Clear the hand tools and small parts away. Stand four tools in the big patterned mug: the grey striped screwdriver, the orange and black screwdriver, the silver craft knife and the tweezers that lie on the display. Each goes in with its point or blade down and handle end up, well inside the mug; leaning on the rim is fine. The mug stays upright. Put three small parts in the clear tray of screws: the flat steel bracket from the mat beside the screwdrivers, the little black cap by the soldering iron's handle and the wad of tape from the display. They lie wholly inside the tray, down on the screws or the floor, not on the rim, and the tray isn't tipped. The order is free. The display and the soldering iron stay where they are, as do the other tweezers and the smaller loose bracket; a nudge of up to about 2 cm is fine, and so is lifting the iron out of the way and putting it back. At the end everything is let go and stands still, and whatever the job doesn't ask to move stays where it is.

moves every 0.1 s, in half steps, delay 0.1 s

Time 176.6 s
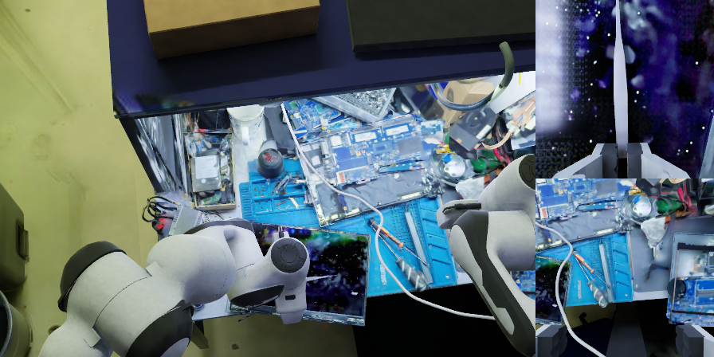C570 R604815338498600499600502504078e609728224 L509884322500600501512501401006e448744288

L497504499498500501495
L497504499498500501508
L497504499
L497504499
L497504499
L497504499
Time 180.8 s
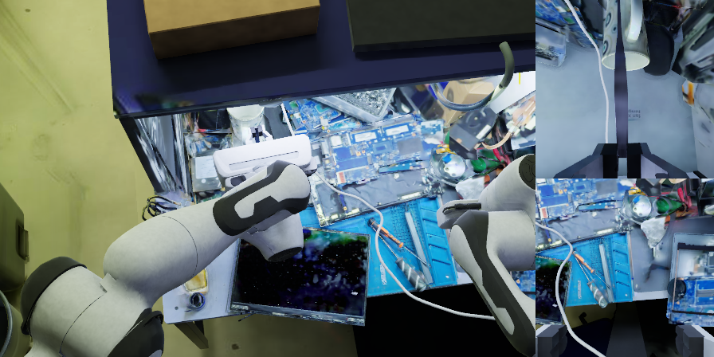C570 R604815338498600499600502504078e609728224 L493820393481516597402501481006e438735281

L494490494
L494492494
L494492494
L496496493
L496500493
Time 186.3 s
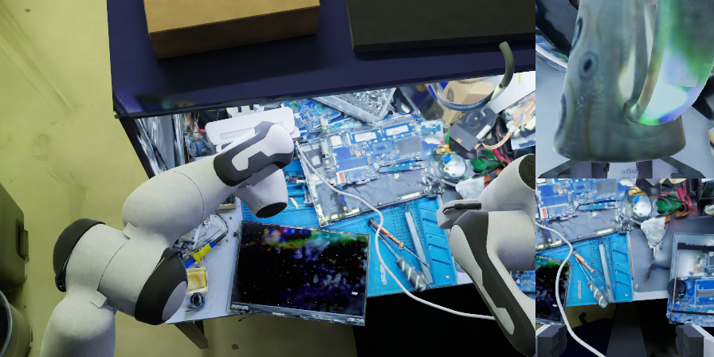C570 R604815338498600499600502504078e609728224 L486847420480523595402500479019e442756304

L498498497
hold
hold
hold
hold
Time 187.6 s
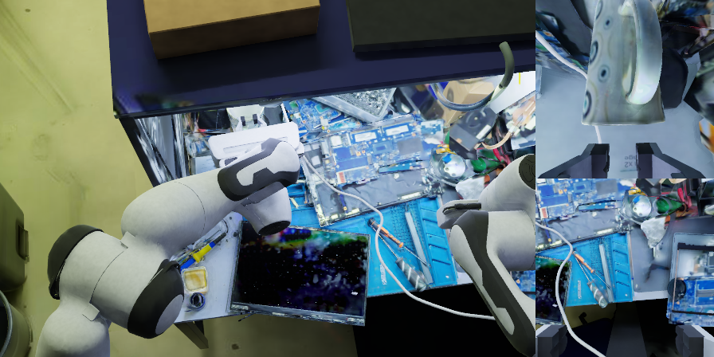C570 R604815338498600499600502504078e609728224 L489844407481523595402499480019e441749298

L496456323454458479492
L478454325437446475492
L449468332428436465488
L428484340426432457494
L405510356432430448500
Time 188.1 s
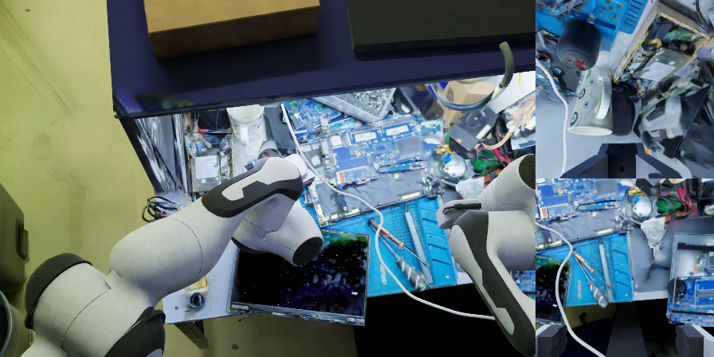C570 R604815338498600499600502504078e609728224 L487838375459555572414502449000e437735281

L391530372439428444500
L385550388449426442500
L387562399457426439500
L391574413469424439500
L395580422477422441500
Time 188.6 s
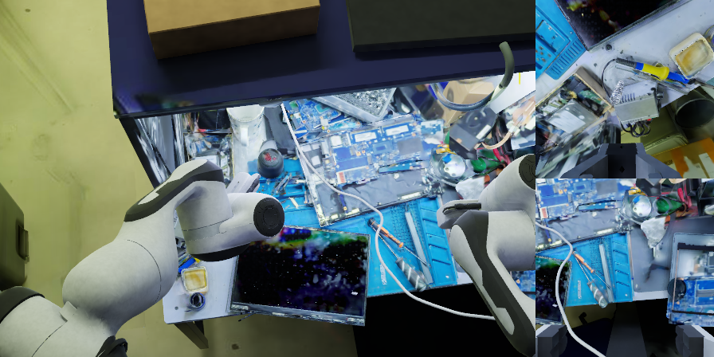C570 R604815338498600499600502504078e609728224 L466846350458588523450500413000e427727270

L399588436487416445500
L405592446493412448500
L422598462501408452500
L435604472506406456500
L459606488510410463500
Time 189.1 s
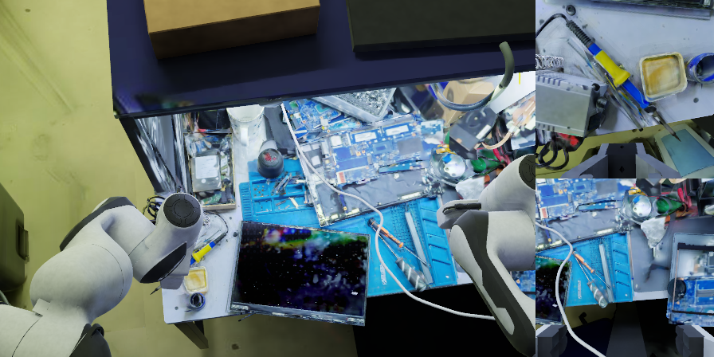C570 R604815338498600499600502504078e609728224 L444864336483598498502499400000e421726270

L477608500511416469500
L495590515508434479500
L505572523507452484500
L511546529505470490500
L513528532506482494500
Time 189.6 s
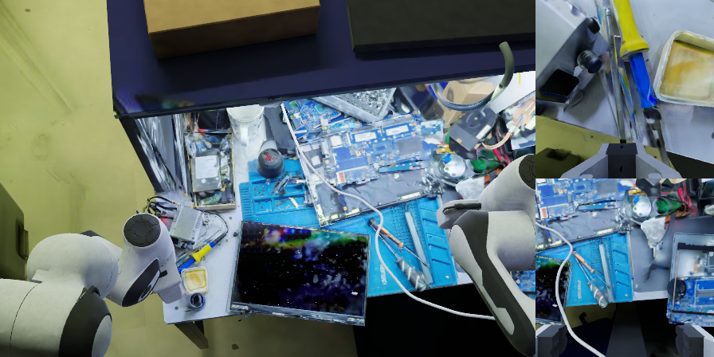C570 R604815338498600499600502504078e609728224 L438878331497600498542500409000e419730281

L513516536504488495500
L513510536505492497500
L513510536505492497500
L515510535505492497500
L512512530505494497500
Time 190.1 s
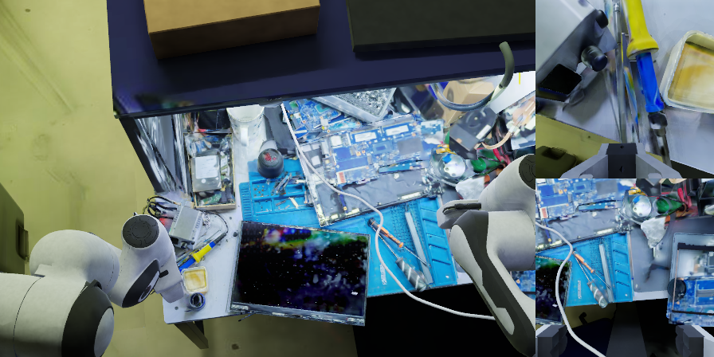C570 R604815338498600499600502504078e609728224 L438879332498600499547500412000e419732283

L510514520
L505512511
L499508503
hold
L497496499
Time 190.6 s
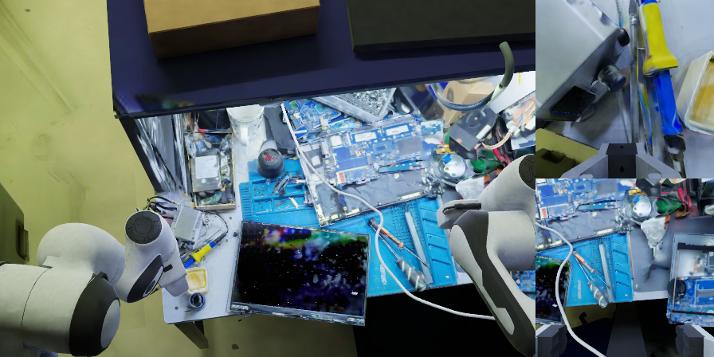C570 R604815338498600499600502504078e609728224 L440882336500600501549501413000e420734286

L499492498
L499492498
L499492498
L499492498
L499492498
L499492498
L499492498
L499492498
L499492498
L500494496
L500496496
L499498494
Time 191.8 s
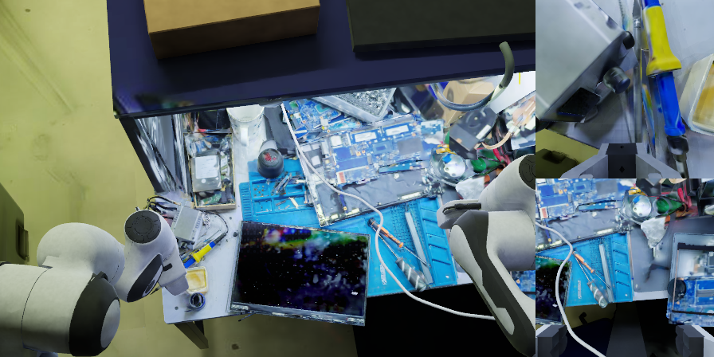C570 R604815338498600499600502504078e609728224 L440881336500600502549501413000e420733286

L497500492
L499500494
L500500496
hold
hold
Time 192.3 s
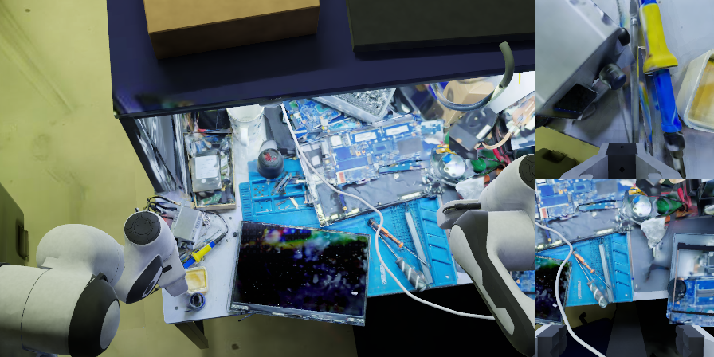C570 R604815338498600499600502504078e609728224 L440881336500600501549501413000e420733286

hold
L500504500
L502508499
L503514498
L503522498
L503524498
L502528499
L501530502
L500532504
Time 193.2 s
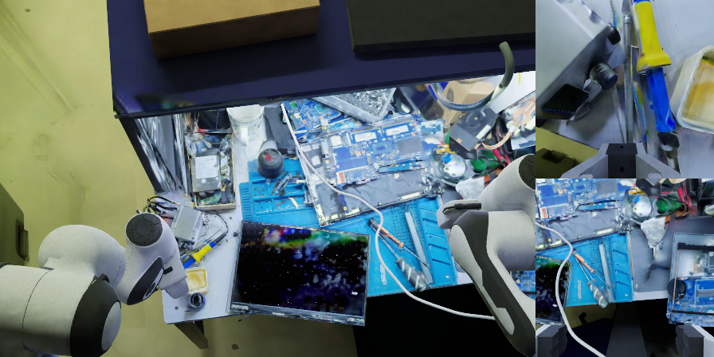C570 R604815338498600499600502504078e609728224 L440881334499600501548501412000e421733286

L501534506
L501536506
L501534506
L503532508
L503530508
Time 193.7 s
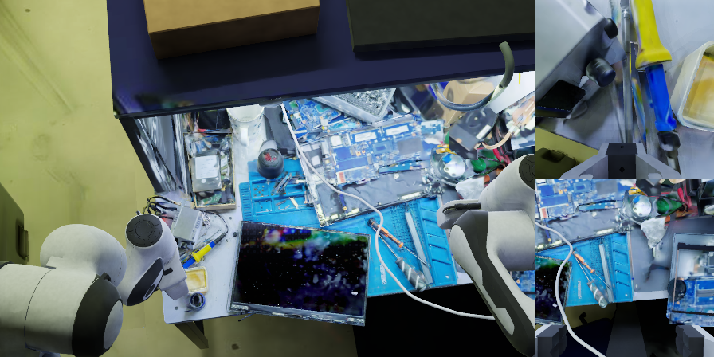C570 R604815338498600499600502504078e609728224 L440882334499600501548501412000e421734286

L504528510
L504528510
L503528508
L501524506
L501516506
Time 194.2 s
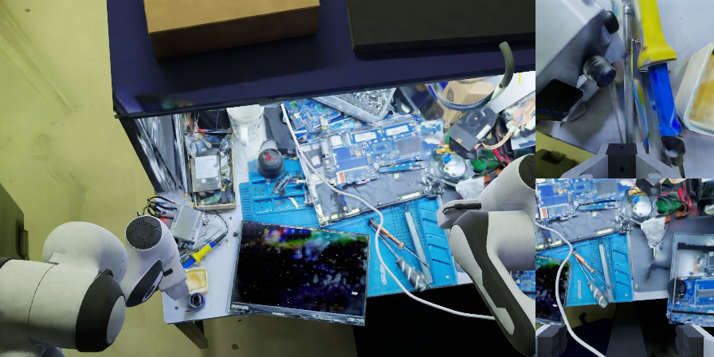C570 R604815338498600499600502504078e609728224 L440884334500600502549502413000e422735288

L503508505
L502508499
L501508497
L501506497
L494506494
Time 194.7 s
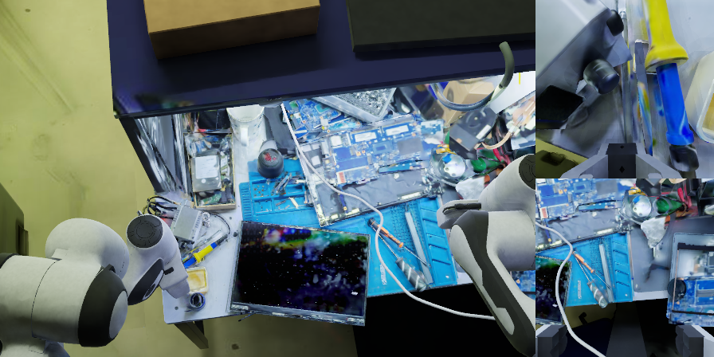C570 R604815338498600499600502504078e609728224 L440885335500600502549502413000e422736290

L490506492
L482508490
L474508485
L468510482
L462512477
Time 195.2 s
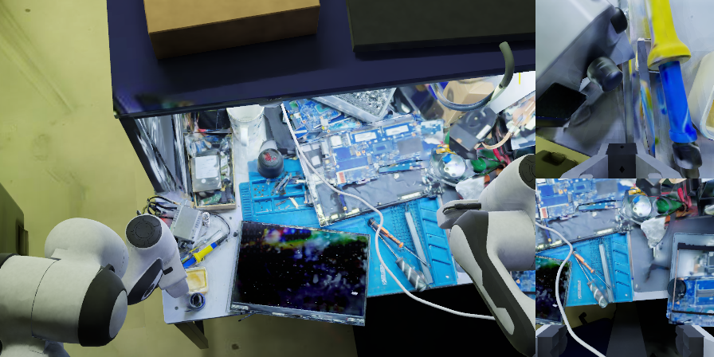C570 R604815338498600499600502504078e609728224 L440885336500600502548502413000e422736290

L461512472
L462512470
L466512469493500500500
L469512470493502500500
L472508470493502500500
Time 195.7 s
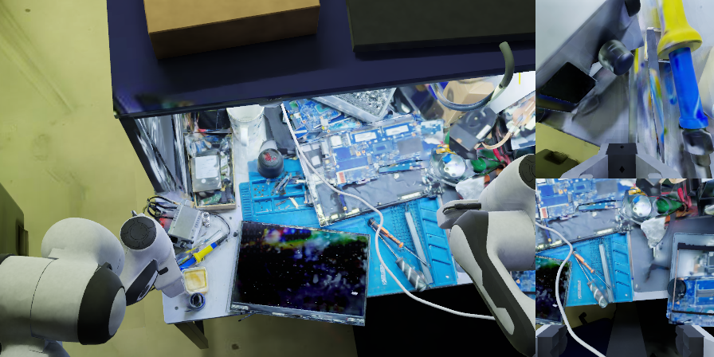C570 R604815338498600499600502504078e609728224 L437885336500600504549503413000e421736290

L475502468493502500500
L475492468493502500514
L476480465493502500506
L475476459491504501514
L475472449492504503506
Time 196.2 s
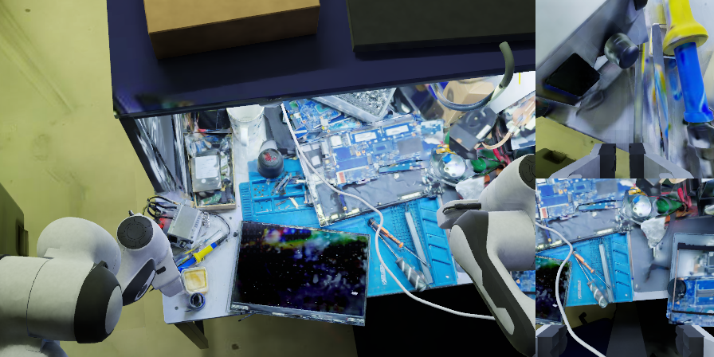C570 R604815338498600499600502504078e609728224 L436885336501600503550503414007e420736290

L476470451494504501517
L477470453497506502506
L480470461497506502505
L483470468498506501500
L485468476
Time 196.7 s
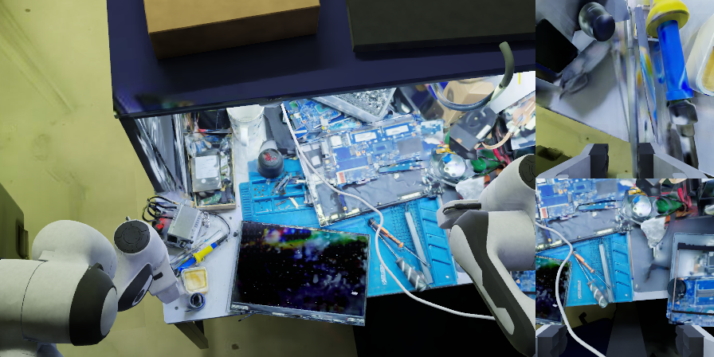C570 R604815338498600499600502504078e609728224 L435885332500600501550500414020e419735289

L486468481
L485468483
L486466485
L488466489
L491466496
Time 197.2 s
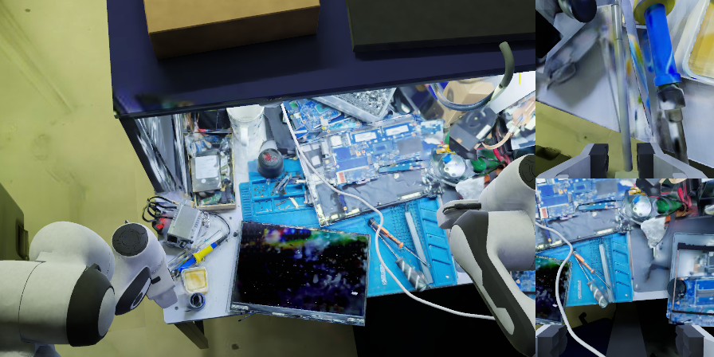C570 R604815338498600499600502504078e609728224 L434885329500600499549499413020e418734288

L496470505
L499478510
L504488510
L504498507
L503506505
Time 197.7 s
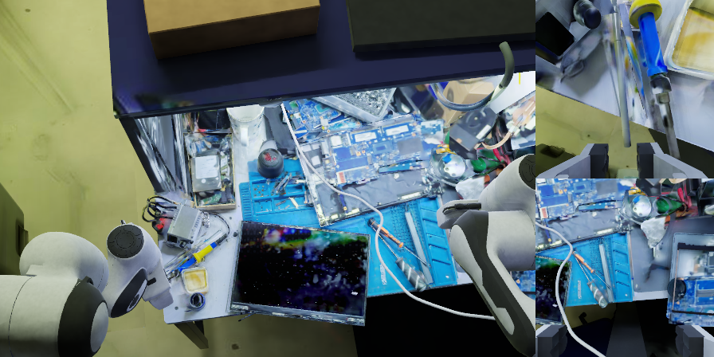C570 R604815338498600499600502504078e609728224 L432880329500600501548501412020e417731283

L504508502
L504508502
L504508502
L504508502
L504508502
L504508502
L502508503
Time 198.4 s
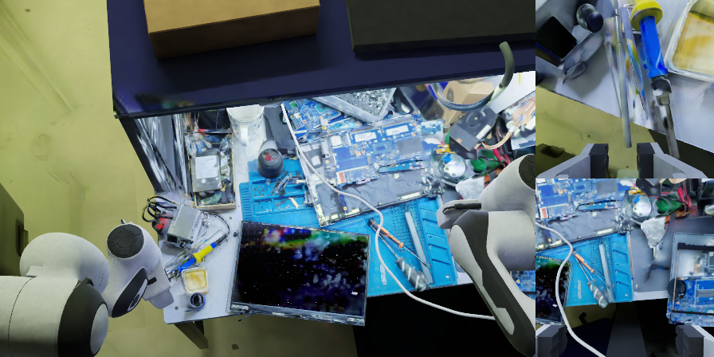C570 R604815338498600499600502504078e609728224 L433880329500600501548501412020e417731282

L501508502
L499508503
L500506504
L500504507
L500502507
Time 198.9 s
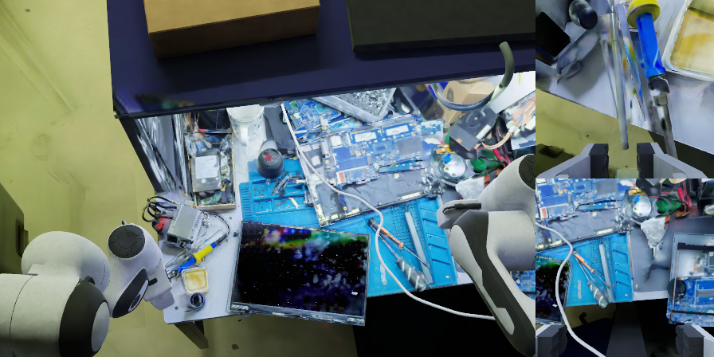C570 R604815338498600499600502504078e609728224 L433881328500600500548500412020e417731283

L499500506
hold
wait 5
L501502497
L499506498500498500500
L498512497500494500500
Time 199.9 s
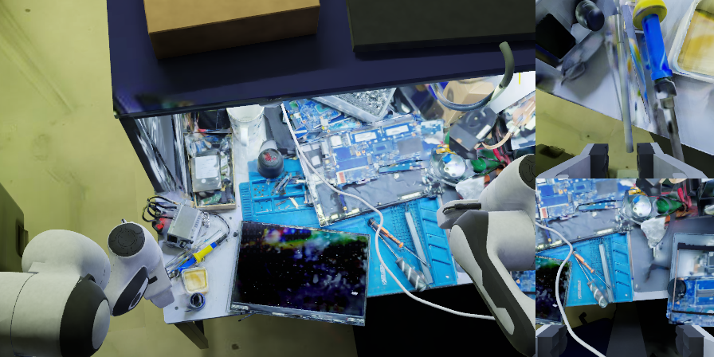C570 R604815338498600499600502504078e609728224 L433881329500600500548500413020e417732284

L498520497500492500500
L498524497500490500500
L500526496500488500500
L503524498500488500500
L504518500500490500500
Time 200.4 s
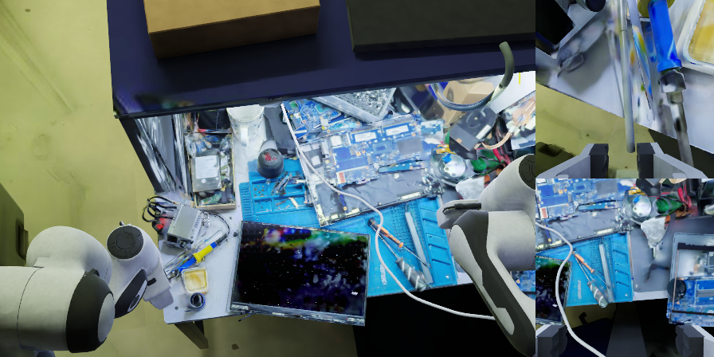C570 R604815338498600499600502504078e609728224 L431884329500600501551501414020e418734286

L506514501500492500500
L507510503500494500500
L507508503
L507508503
L506506501
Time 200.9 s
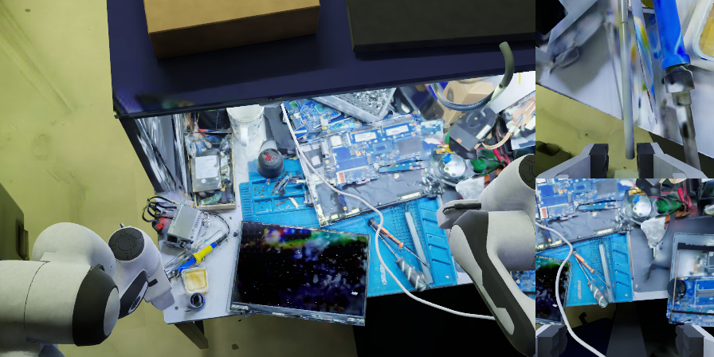C570 R604815338498600499600502504078e609728224 L431886329499600501552501414020e419735289

L506504501
L506504501
L506502501
L504502502
L503502501
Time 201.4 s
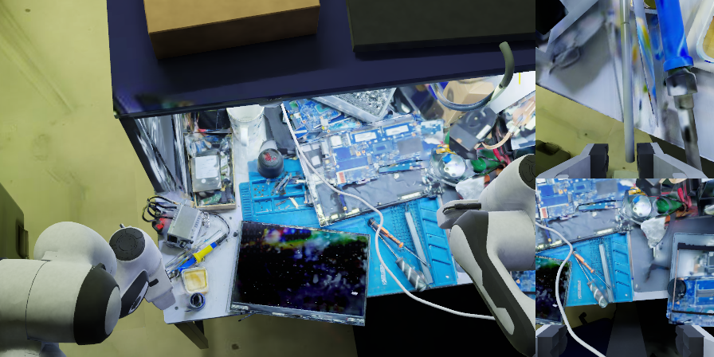C570 R604815338498600499600502504078e609728224 L432887329499600501553501415020e420735289

hold
L502502499500500500495
L502500499500500500495
L500500500500500500495
L500498500500500500495
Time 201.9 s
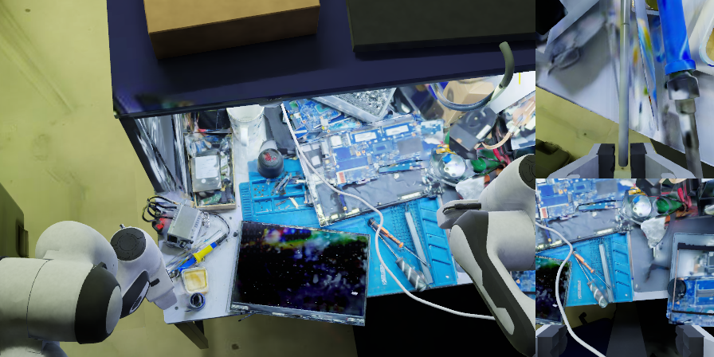C570 R604815338498600499600502504078e609728224 L432887329500600501554501416012e420736290

L500498500500502500495
L500498500500502500495
L500498500500502500495
L500498500500502500495
L500498500500502500508
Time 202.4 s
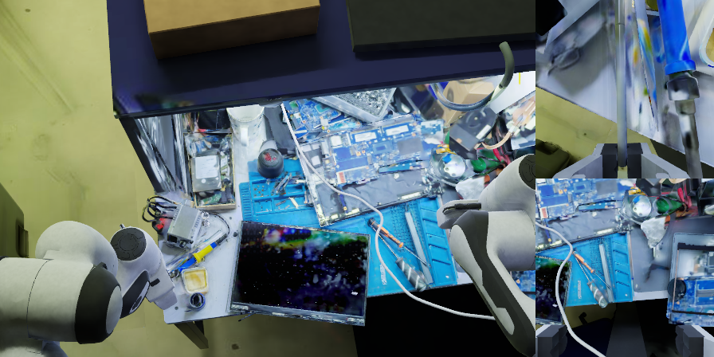C570 R604815338498600499600502504078e609728224 L432887329500600501554501416006e420736290

hold
hold
hold
L493498497500500500490
L489498493
L473496484
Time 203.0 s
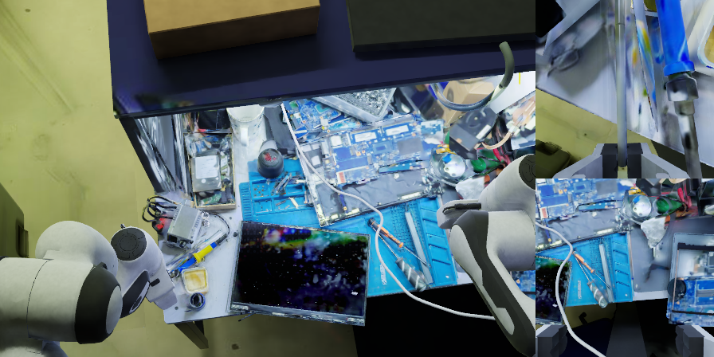C570 R604815338498600499600502504078e609728224 L432887329500600501553501416006e420736290

L459496476
L444492464
L435488456
L439462456500504500494
L448434459500506500494
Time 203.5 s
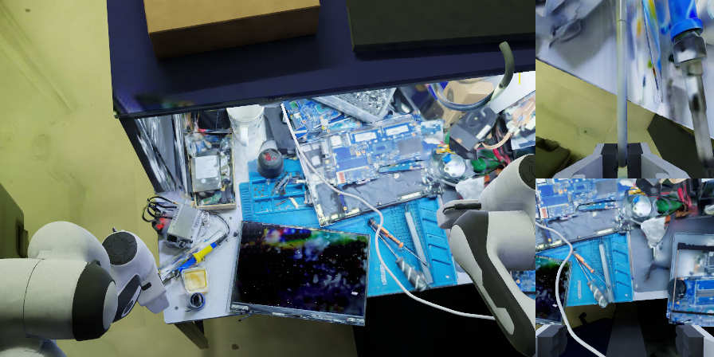C570 R604815338498600499600502504078e609728224 L427887326499600500554501416006e418735288

L477382474499522503495
L499340484500536507495
L524308497500556514495e541408226
L540294496502572522495
L558304499506580529495
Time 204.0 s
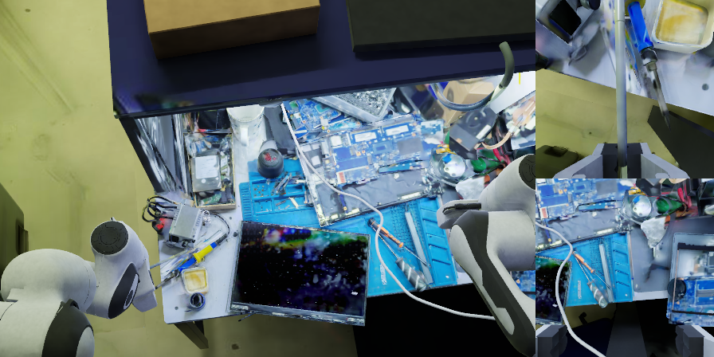C570 R604815338498600499600502504078e609728224 L427870327499600498536498407006e415726270

L573322504507582531495
L593346517509580532495
L603364530508580535495
L611382546512580542495
L615394555513578544495
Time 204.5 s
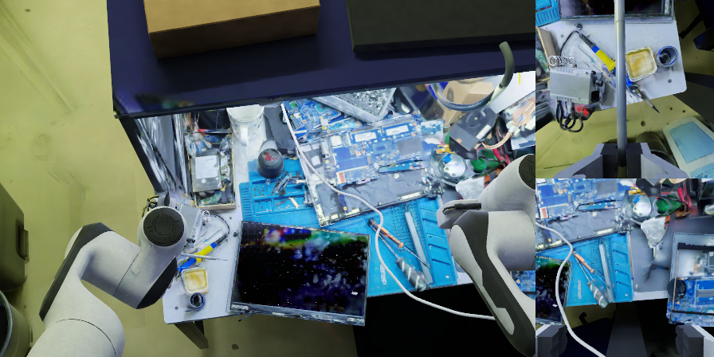C570 R604815338498600499600502504078e609728224 L444840332479597511483508402006e422722237

L620408567518574548495
L621416576521572548495
L623432591526568550495
L621446603531562549495
L617460623538558549495
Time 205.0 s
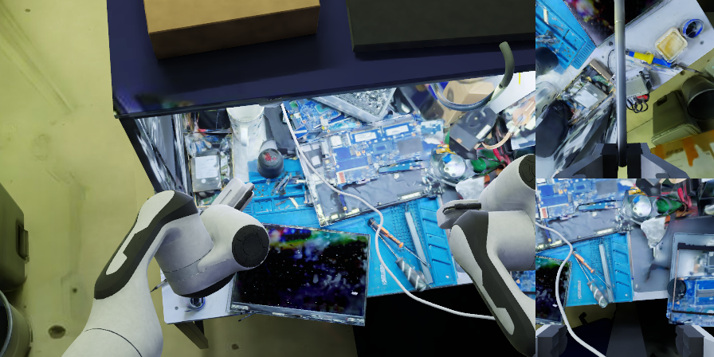C570 R604815338498600499600502504078e609728224 L468820345463581545434511426006e426723239

L614470634541554547495
L602482648549552545495
L591490656552548541495
L567502656553542535495
L551508652554538530495
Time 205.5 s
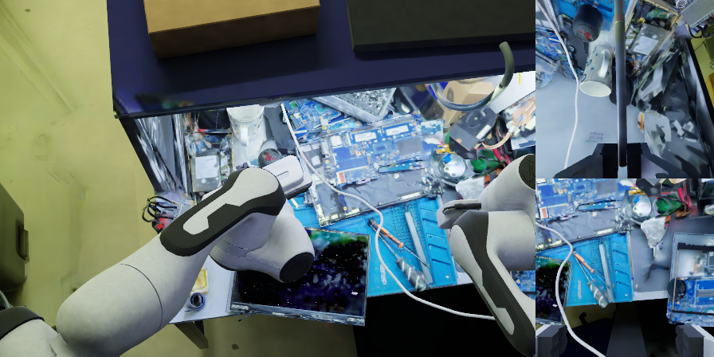C570 R604815338498600499600502504078e609728224 L487811370468545583408505462006e426725264

L531514632544528522495
L515512614537518517495
L506504581524508511495
L505496556516504507495
L505490530509500504495
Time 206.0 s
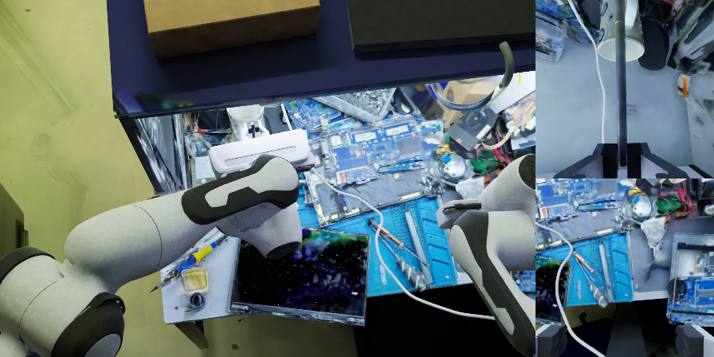C570 R604815338498600499600502504078e609728224 L491814393480519596402501480006e425734286

L505486511507498503495
L504486502507498503495
L502488499505498504495
L500490500505498504495
L497490499504496502495
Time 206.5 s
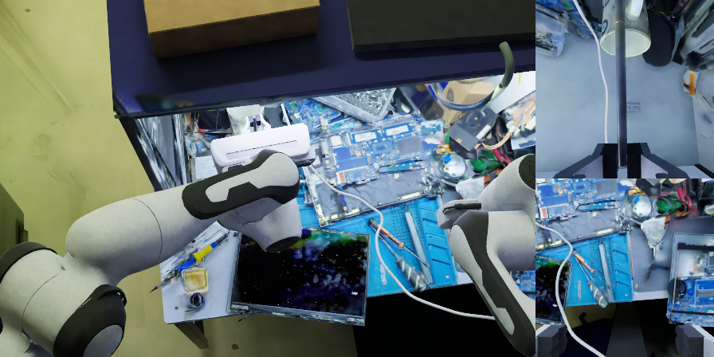C570 R604815338498600499600502504078e609728224 L492813396481517597402501481006e425735288

L498492501
L500494500
hold
hold
hold
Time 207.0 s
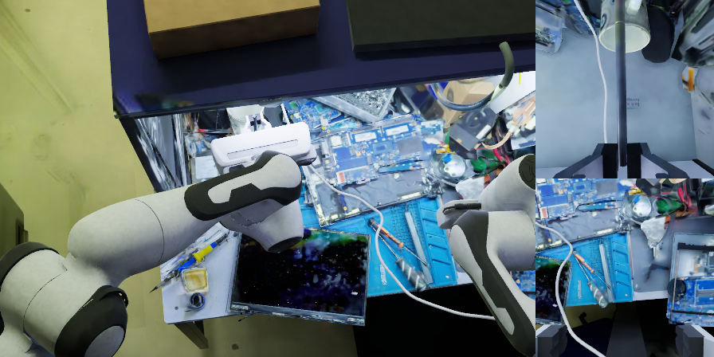C570 R604815338498600499600502504078e609728224 L492812396480515597402500480006e426735288

hold
L495494515504500502495
L490488530509500504495
L484478564518500505495
L481474594525500506495
L481488616524500504495
L482504625523500502495
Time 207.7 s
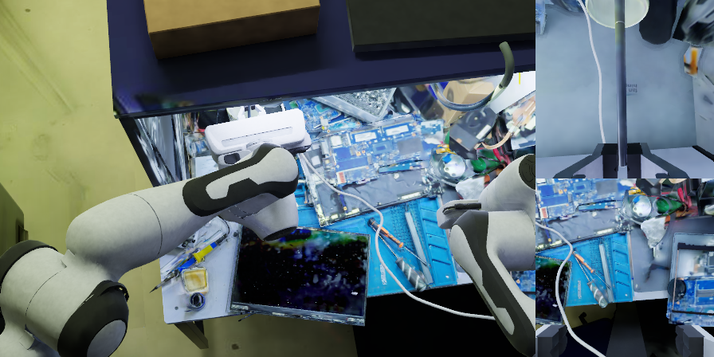C570 R604815338498600499600502504078e609728224 L488807404479505598402498479006e425737290

L488540609512502500495
L494566589
L503594557496502493495
L510608534490502492495
L512614516487502491495
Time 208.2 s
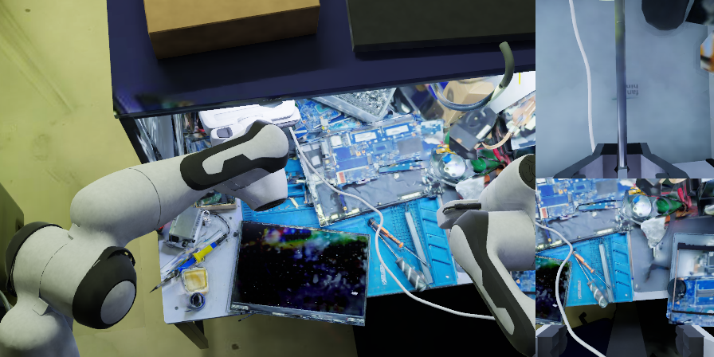C570 R604815338498600499600502504078e609728224 L484815420478500598402498478006e426747302

L513614506487502491495
L512610500489504493495
L509606499490504492495
L507588500493502493495
L507570503496502493495
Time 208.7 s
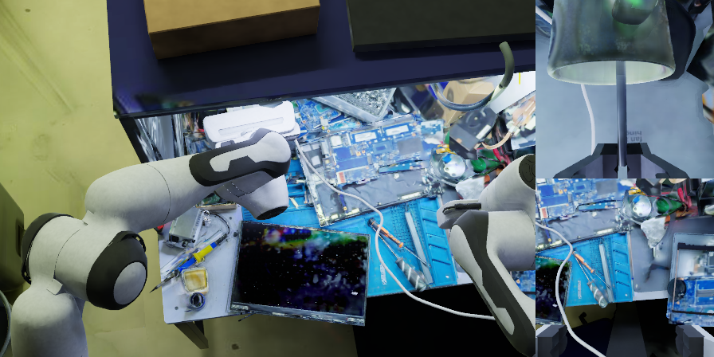C570 R604815338498600499600502504078e609728224 L485837419479509597402498479006e427756309

L507544507
L505526508
L505512508
L504504507
L504500507504502495514
